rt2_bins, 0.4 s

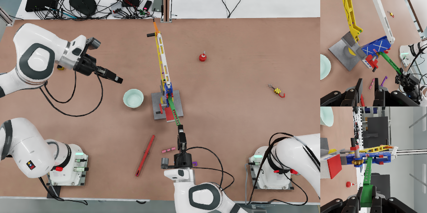R 109 -57 233, 100 5 -1, 1 -2 100, 20. L 274 206 372, -8 -73 -68, -49 -57 66, 24. Camera -124 9 1060, 38 3 -93, 2 -100 -3

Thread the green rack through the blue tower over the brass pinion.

0 132 130 128 128 128 127 254 128 128 128 128 128 128 184
